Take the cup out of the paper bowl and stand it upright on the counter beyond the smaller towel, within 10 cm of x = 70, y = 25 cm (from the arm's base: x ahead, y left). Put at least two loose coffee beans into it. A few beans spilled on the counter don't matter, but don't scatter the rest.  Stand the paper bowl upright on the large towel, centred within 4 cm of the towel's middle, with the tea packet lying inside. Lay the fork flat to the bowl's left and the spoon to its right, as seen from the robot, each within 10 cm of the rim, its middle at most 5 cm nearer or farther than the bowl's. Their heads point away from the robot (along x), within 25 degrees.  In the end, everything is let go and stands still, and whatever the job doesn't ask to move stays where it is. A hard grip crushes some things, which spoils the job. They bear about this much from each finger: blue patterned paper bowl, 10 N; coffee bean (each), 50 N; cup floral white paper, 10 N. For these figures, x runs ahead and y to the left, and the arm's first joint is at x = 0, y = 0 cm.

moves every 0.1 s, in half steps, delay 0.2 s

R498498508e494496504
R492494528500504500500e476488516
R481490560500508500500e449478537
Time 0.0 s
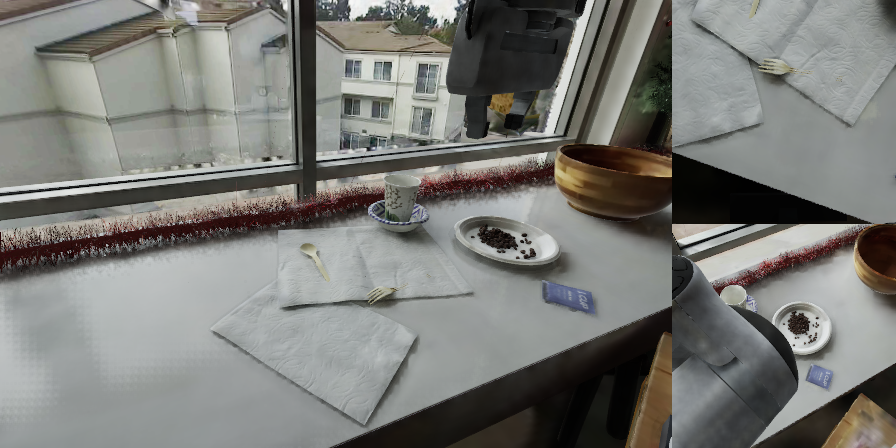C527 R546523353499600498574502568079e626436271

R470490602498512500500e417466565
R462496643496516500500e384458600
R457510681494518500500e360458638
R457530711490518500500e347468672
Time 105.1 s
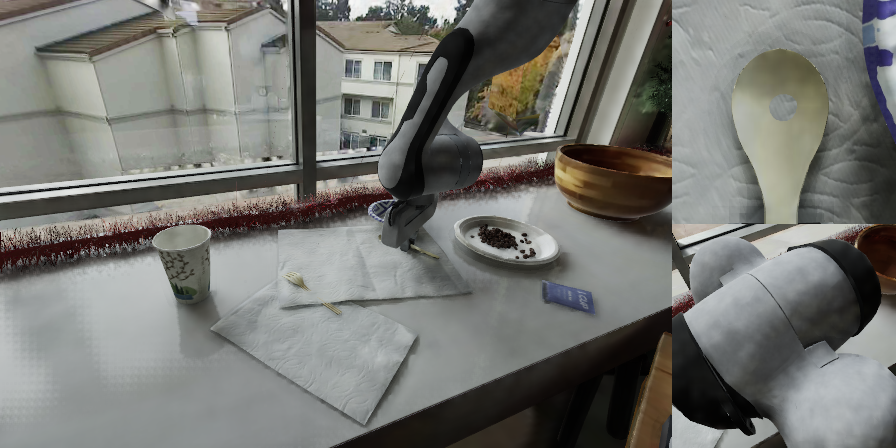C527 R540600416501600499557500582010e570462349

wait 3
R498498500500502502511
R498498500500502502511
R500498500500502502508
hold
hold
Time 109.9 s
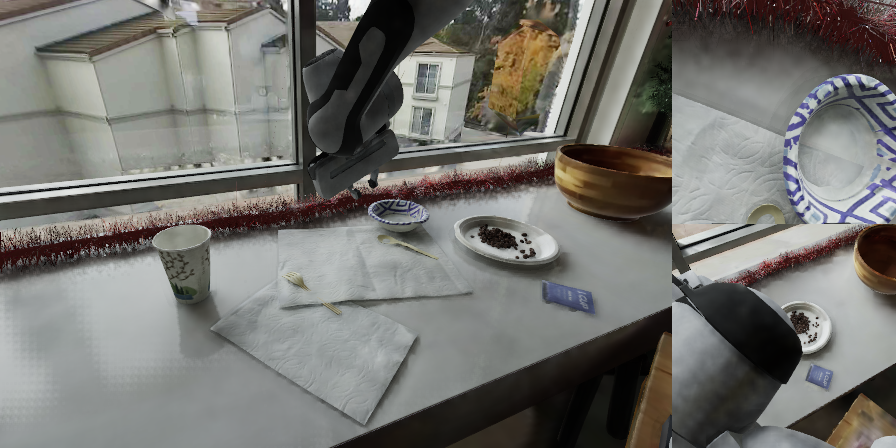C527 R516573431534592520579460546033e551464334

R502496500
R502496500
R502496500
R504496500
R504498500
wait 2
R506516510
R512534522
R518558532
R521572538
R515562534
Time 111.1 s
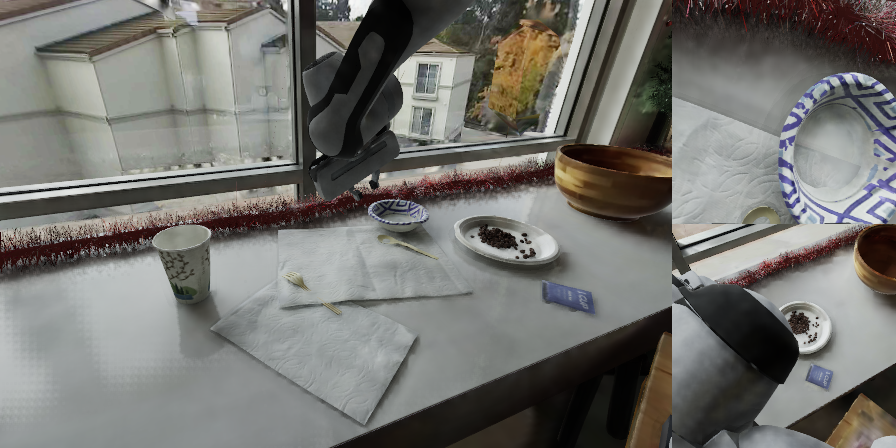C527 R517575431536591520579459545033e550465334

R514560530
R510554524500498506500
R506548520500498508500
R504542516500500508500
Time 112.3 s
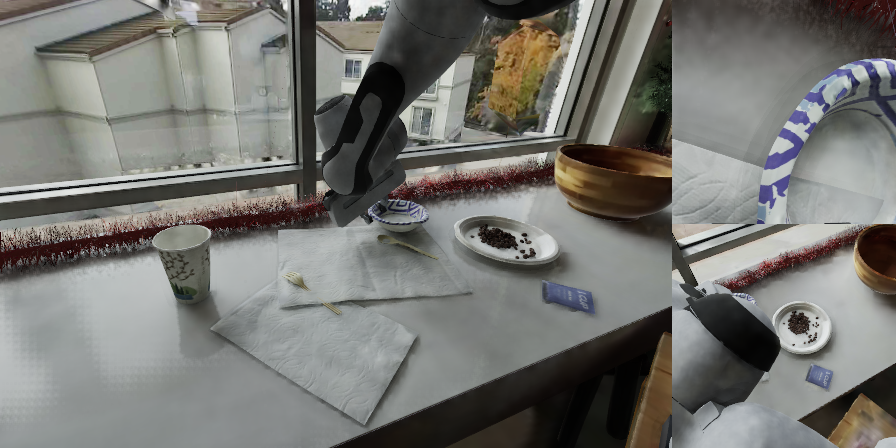C527 R525592438540589521577455545033e547477341

R494514506498500510500
R492510506498500510500
R492508504498500510500
R492508504498500512500
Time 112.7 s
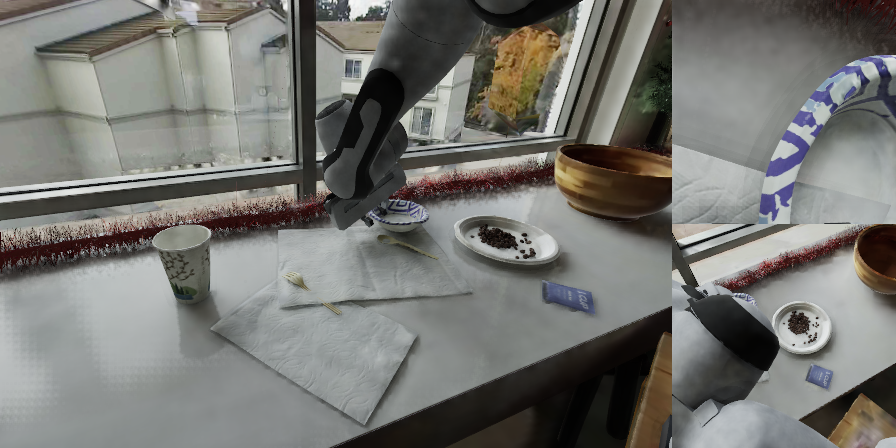C527 R525594438540589521577455545033e547478342

R492508504498500510500
R494508504498500510500
R494508504498500510500
R494508504498500510500
R494508504498500510500
R494508504498500510500
R496506502498500508500
R498504502498498506500
hold
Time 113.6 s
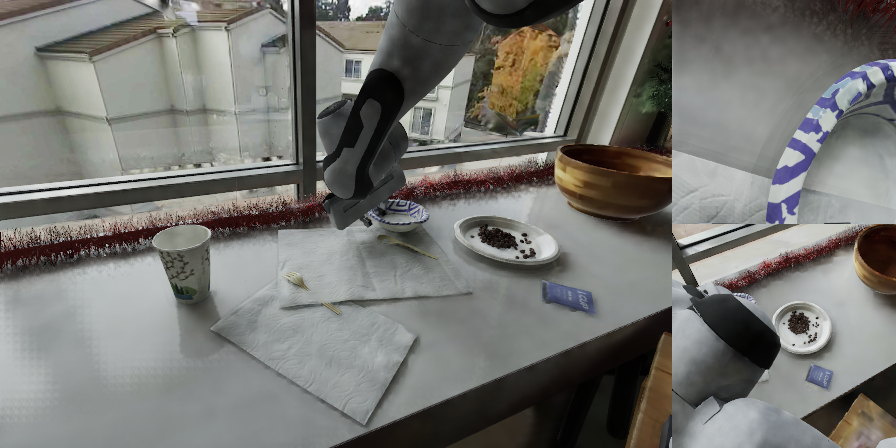C527 R524595438538590521579457544033e547478342

hold
R498498498
R498498498
hold
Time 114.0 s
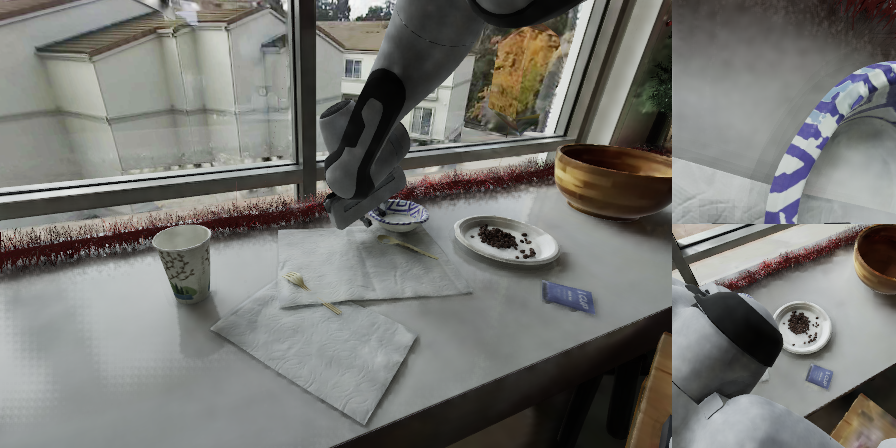C527 R524595439536591520579459544033e548478343

hold
hold
hold
hold
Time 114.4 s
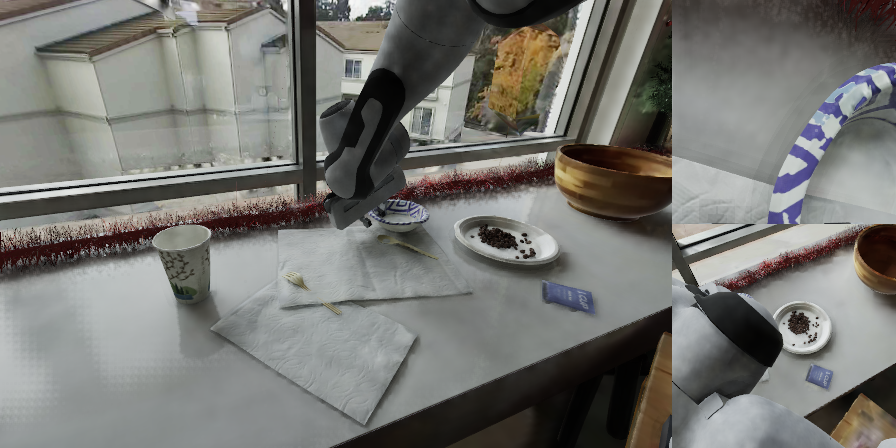C527 R524595439536591520579459545033e548478343

R500498498500500500481
R500498498500500500481
R500498498500500500494
hold
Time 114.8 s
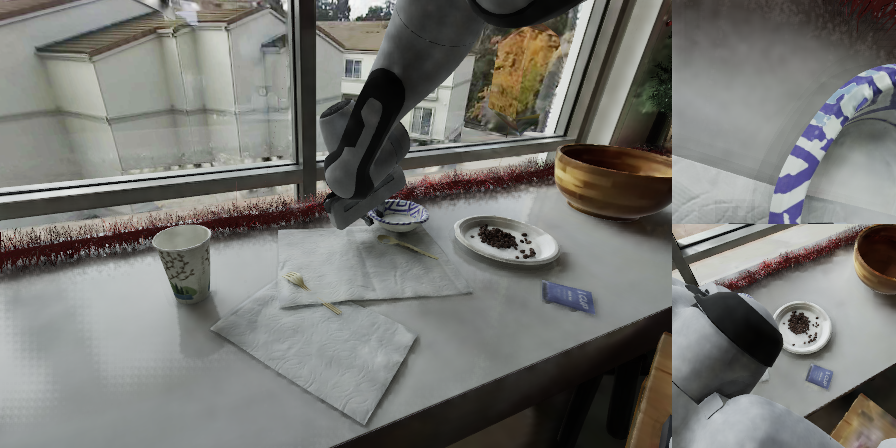C527 R524595439536591520579459545017e548478343

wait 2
R500488498
R500476498
R500460498
R502444496
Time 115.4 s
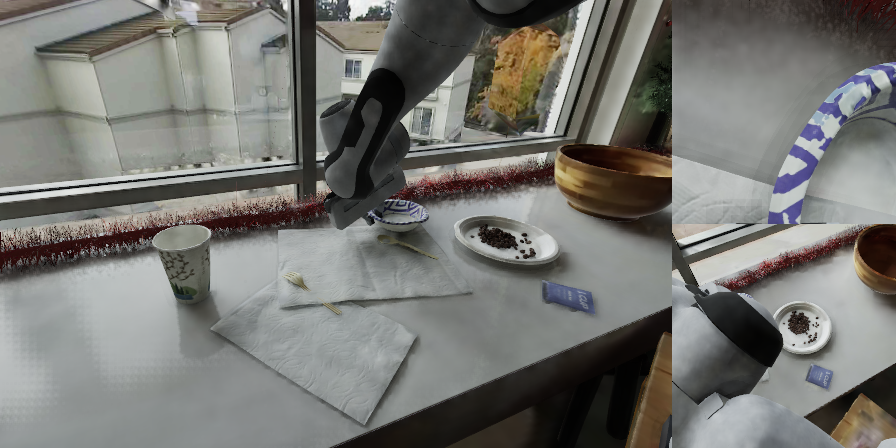C527 R524595439536591520579459545015e548478343

R504438494
R510436490
R514452486
R518470484496502494500
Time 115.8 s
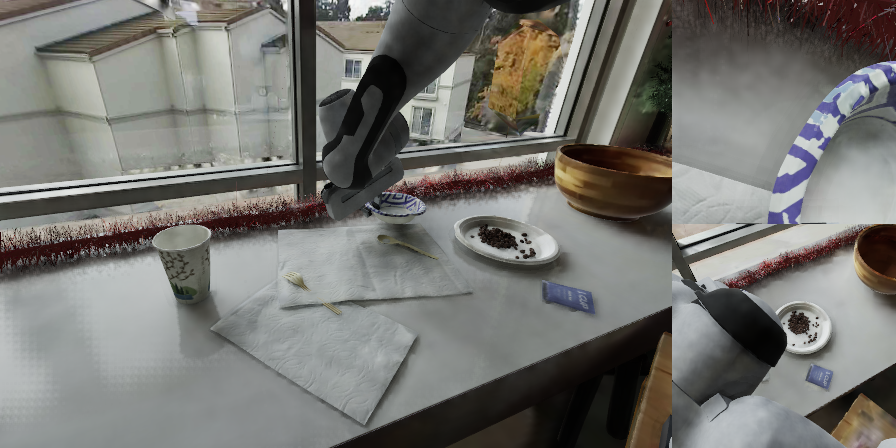C527 R522589440533592522580460546015e549476342

R520484484496502494500
R520492484498502494500
R518494486498502494500
R516492486498502494500
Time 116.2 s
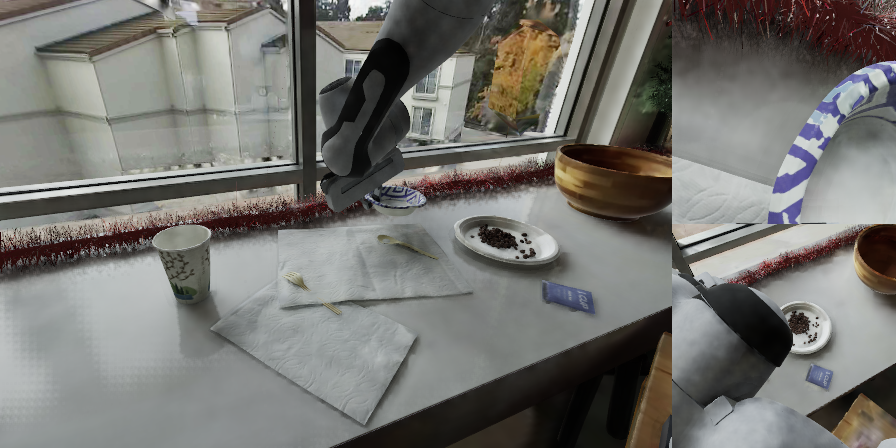C527 R522585440533592521580461546015e550473342

R514490488498502494500
R514490488498502494500
R514490488498502494500
R514490488498502494500
R514490488498502494500
R512490490
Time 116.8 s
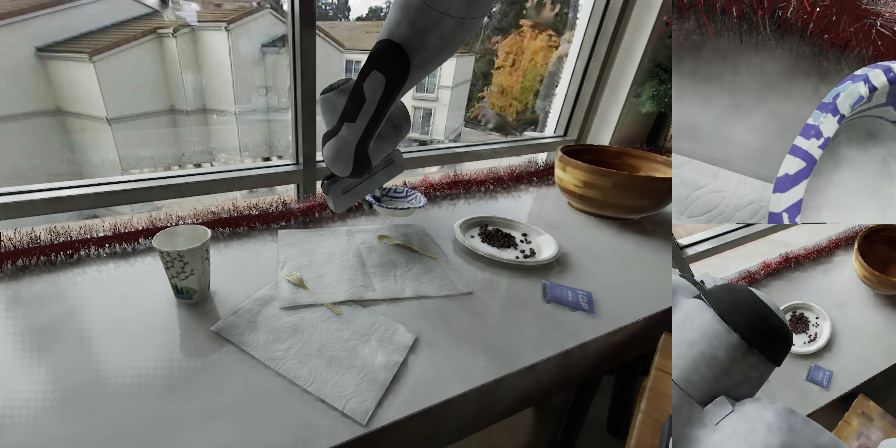C527 R522586440533592521580461546015e550473341

R510490492
R506492494
R504496496
R502498496
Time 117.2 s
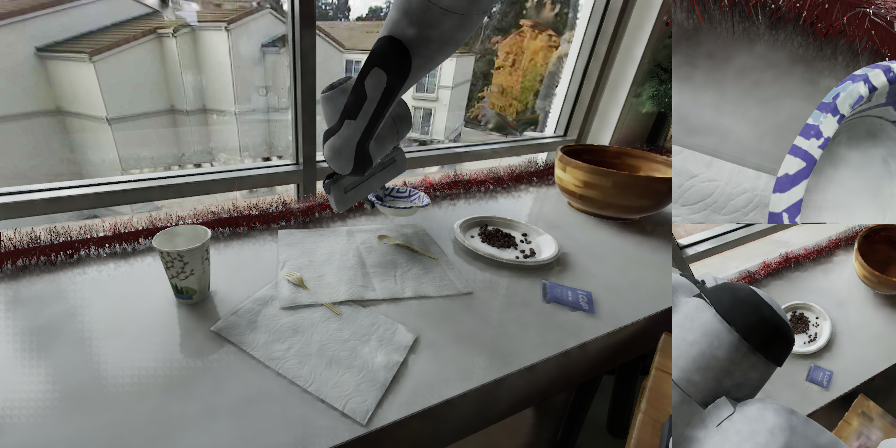C527 R524585439534592519580461545015e550472341

R502498496
R502498496
R502498496
R502496498
R500496498
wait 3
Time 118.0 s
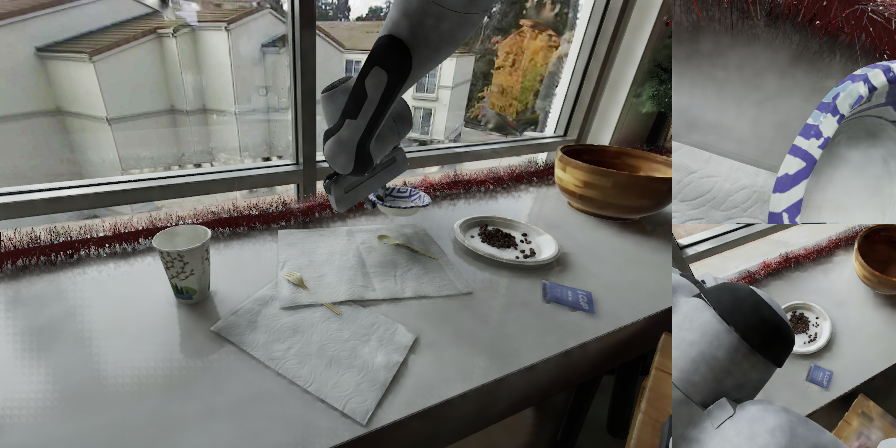C527 R524585439535592519580460545015e550472341

hold
hold
hold
hold
hold
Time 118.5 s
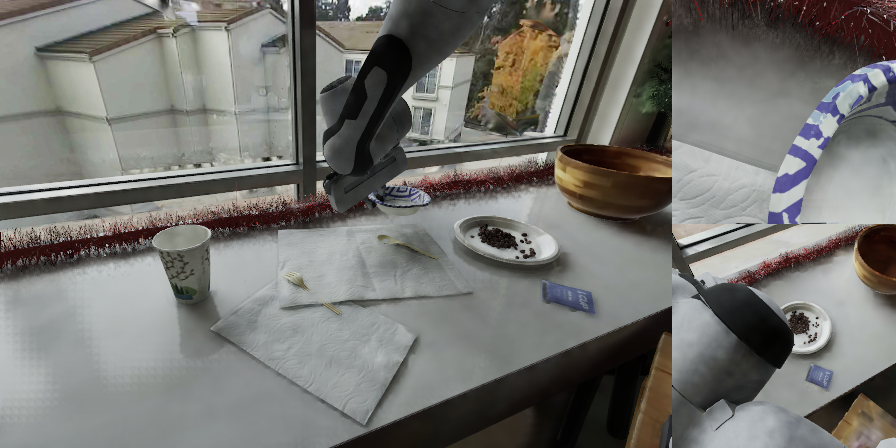C527 R524584439536591520579459546015e550471340

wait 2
R490500480502500500500
R481500460502498500500
R469500434502494500500
R459500417502490502500
R459500417502488504500
R459498415502486504500
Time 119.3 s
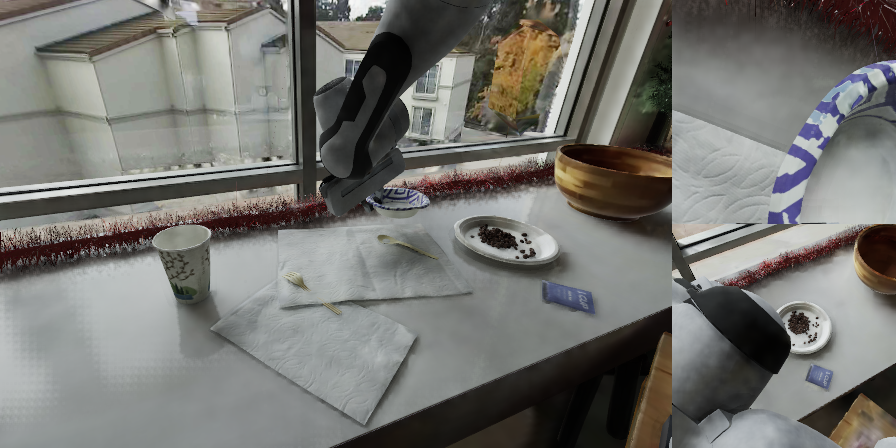C527 R521584433537591520578458547015e549470337

R463498417502486504500
R465498421504486504500
R463498419504486506500
R463500417504484506500
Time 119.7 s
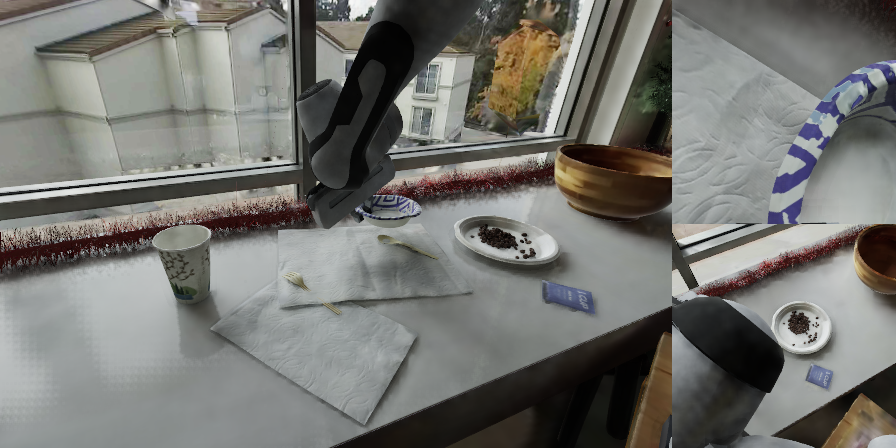C527 R515584420536591522574458553015e548465331

R463500419502486506500
R463498419502486506500
R459498419502486506500
R459498423502486506500
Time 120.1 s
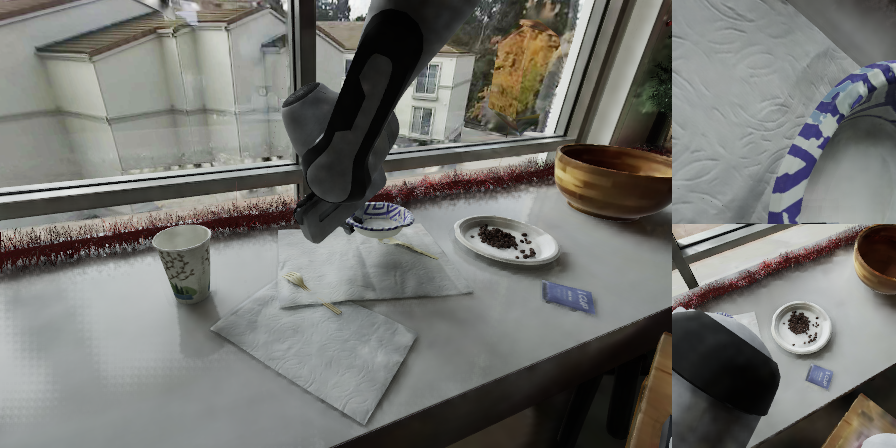C527 R509585407534591525570458558015e547461324

R463510429502488506500
R467520439502490506500
R473526452502494506500
R477528464502496506500
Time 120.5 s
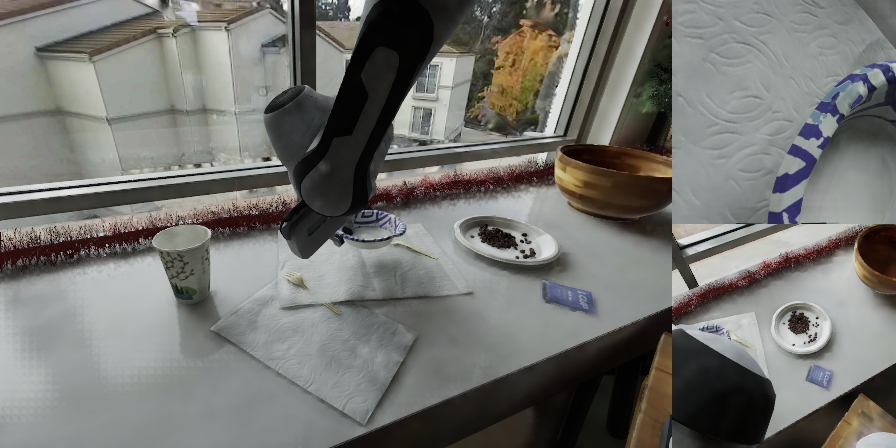C527 R504585395532591527565458563015e547459318

R478524476502496506500
R482528490502498506500
R484530498502498506500
R486534504502500506500
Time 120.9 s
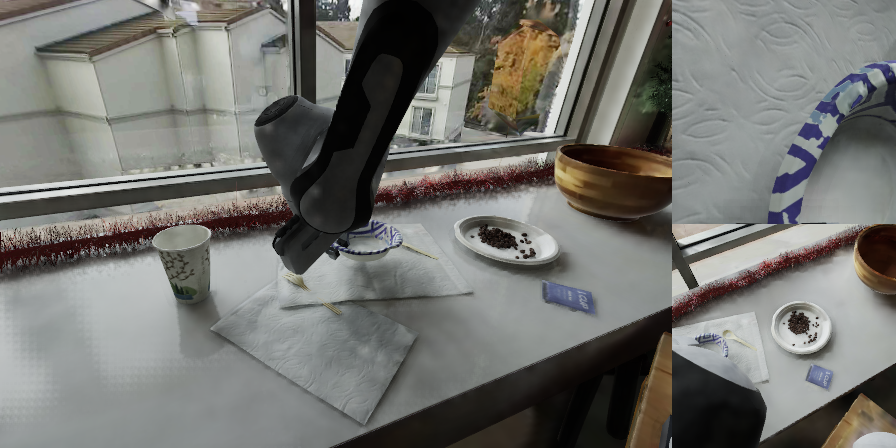C527 R502587388532591528564458564015e546459315

R486536506502500506500
R484540506502500506500
R484540506
R482538506
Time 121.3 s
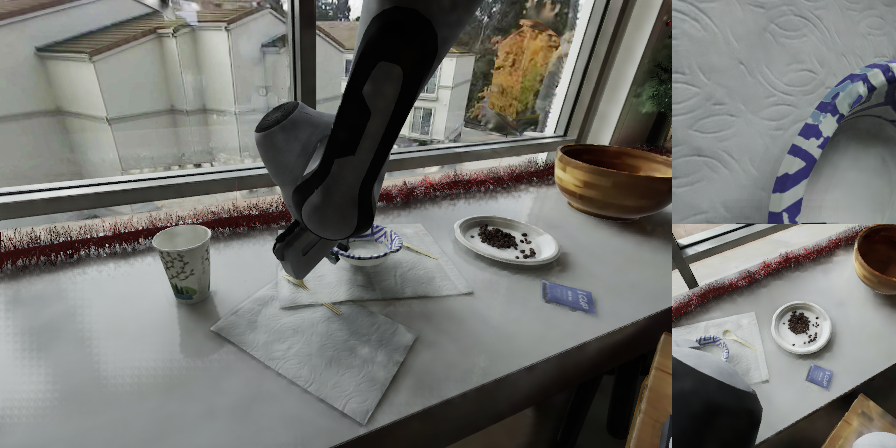C527 R502589388531591528564458565015e545459315

R482530508
R482524510
R480520510502500506500
R480518510502500506500
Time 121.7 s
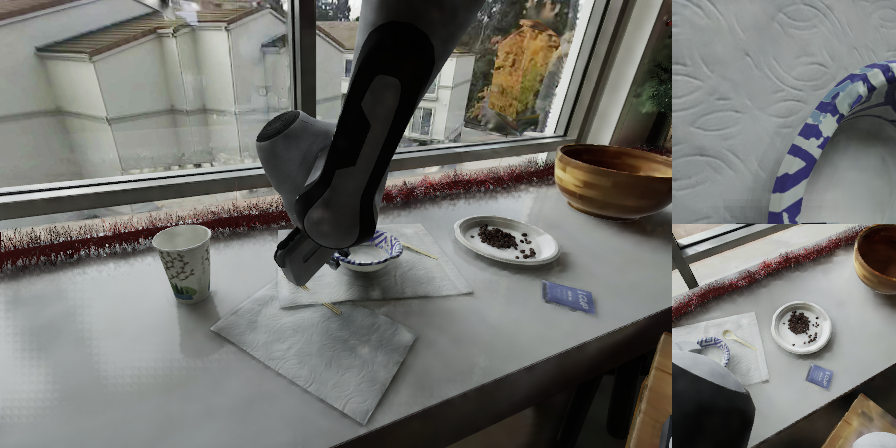C527 R502591387531591528564458565015e544461316

R480518510502500506500
R480518510502500506500
R480518510500500506500
R484518510
R488514510
R490510510
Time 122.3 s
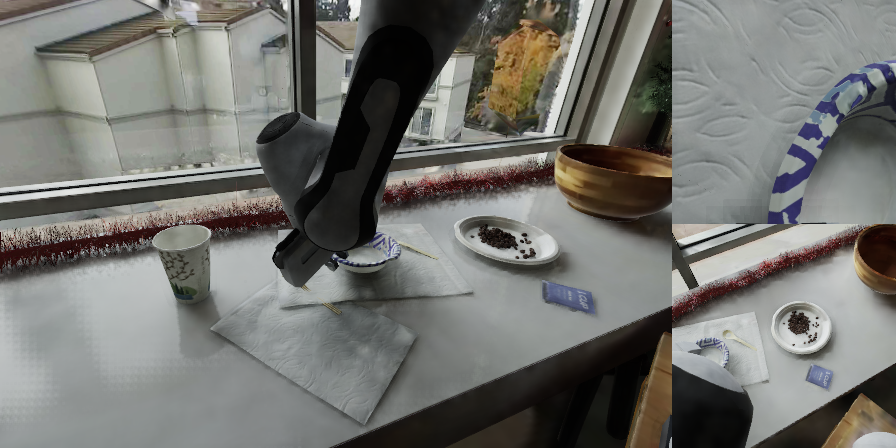C527 R501592387530591529564458565015e543461316

R490508510
R490508508
R490508508
R490508508
R492508508
R492506508
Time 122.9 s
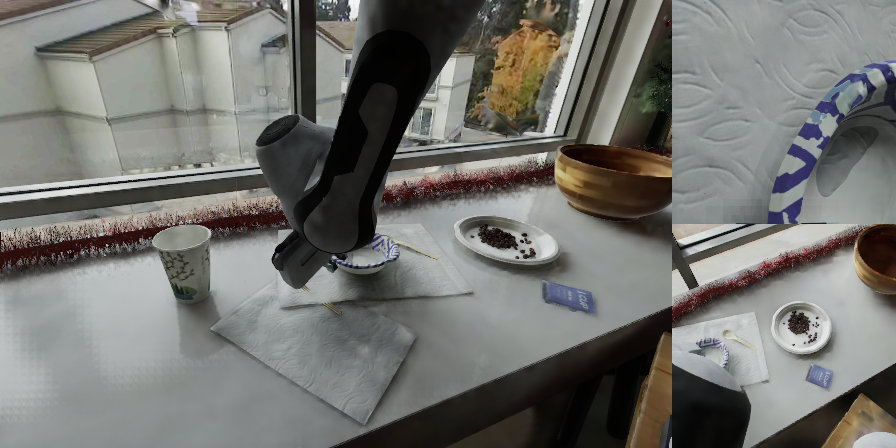C527 R501593387530591529564459565015e543462316

R496504506
R496504504
R496502502
R496502500
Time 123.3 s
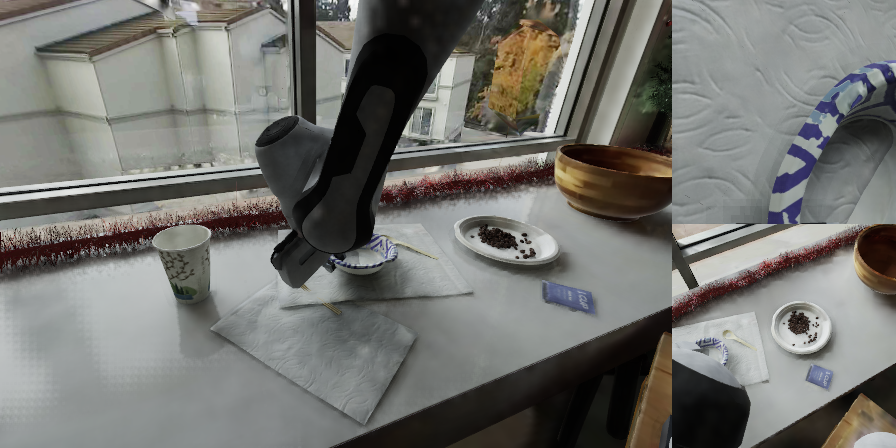C527 R500594388529591529564459565015e543463317

hold
R498502500500500500527
R498502502500500500527
R498502502500500500516
hold
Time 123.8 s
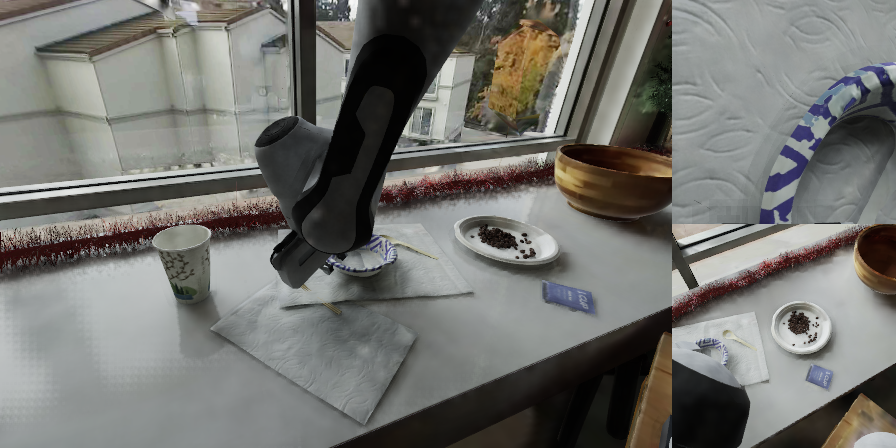C527 R500594388529591529564459565034e543463317

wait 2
R496486496
R492472492
R486442486
R482412478
R508384472498500500536
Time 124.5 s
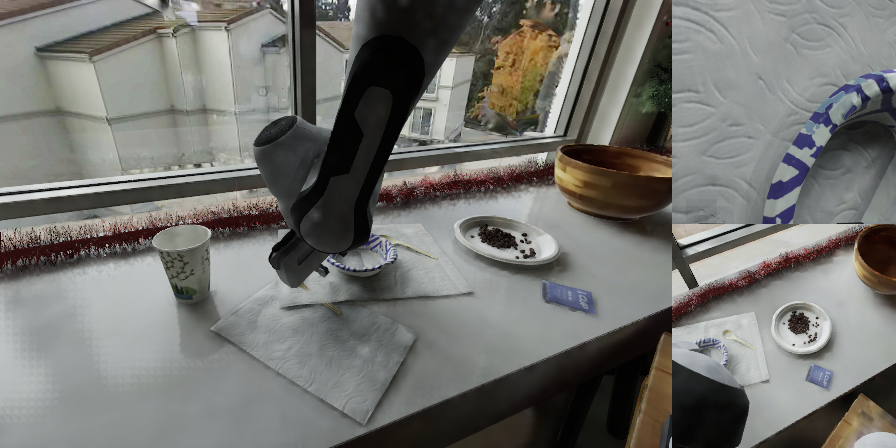C527 R499593389529591529564459565042e543462317

R536366471496498500536
R576392471494494502523
R610426470490492502500
R629460466488490502500
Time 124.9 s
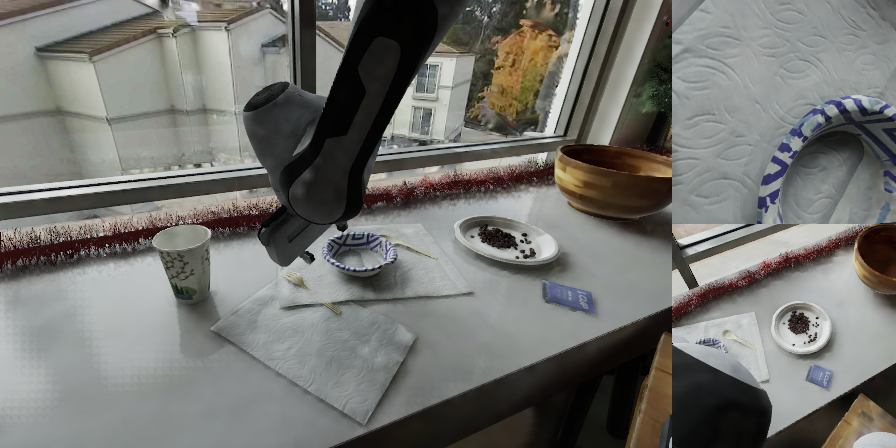C527 R497581388527592530566460564077e548456315

R604480468490490502500
R600488468490488506500
R598490469490486506500
R608488470488486508500
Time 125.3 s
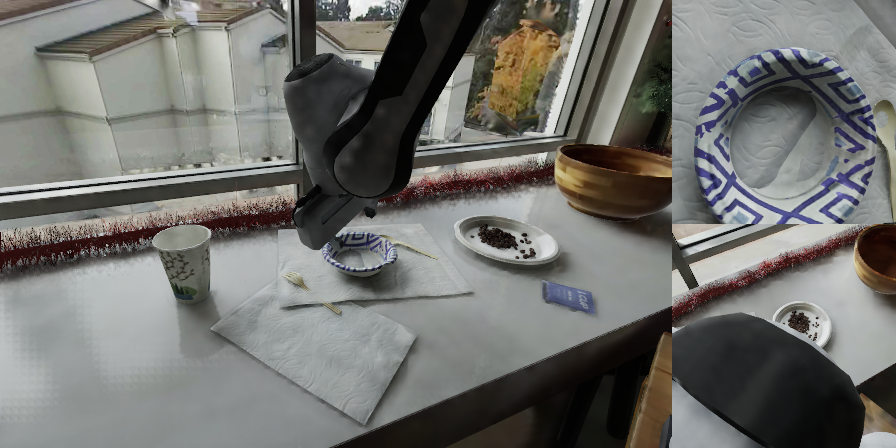C527 R510575387525593527565463566078e558447314

R588486473490488506500
R592484471490488508500
R594484469490486508500
R604486468488486510500
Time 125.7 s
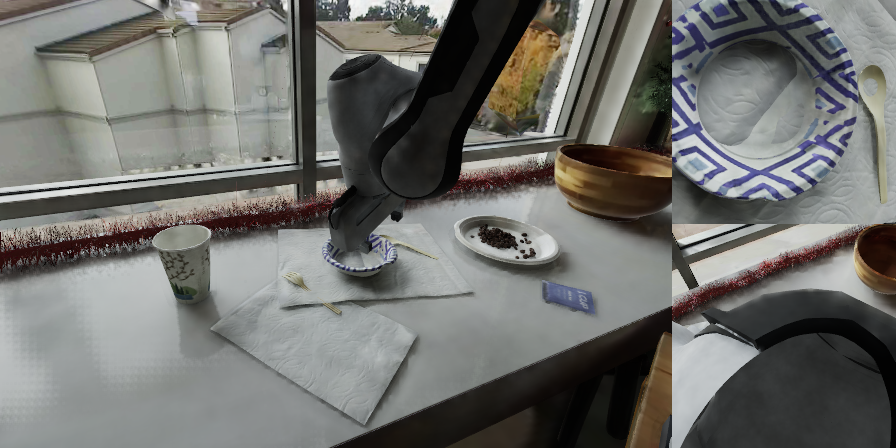C527 R522576386522594525564467569078e564443315

R586488469490488508500
R590488469488488508500
R593488467488486508500
R601490466488486510500
